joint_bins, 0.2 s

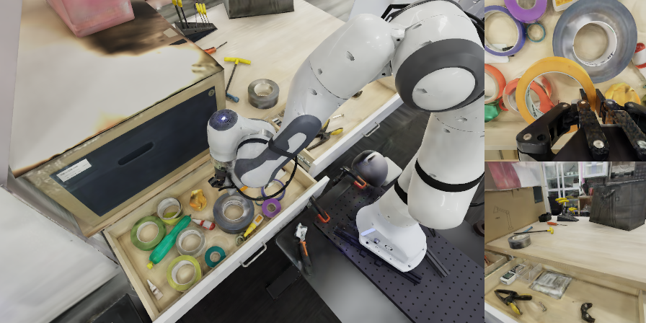R joints 20 18 14 -133 -11 151 44, 430 304 -11, 2 0 -100, 2 100 0, 16. Camera 72 540 800, 41 -35 -84, -65 -76 0

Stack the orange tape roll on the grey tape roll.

119 115 126 124 136 120 110 0
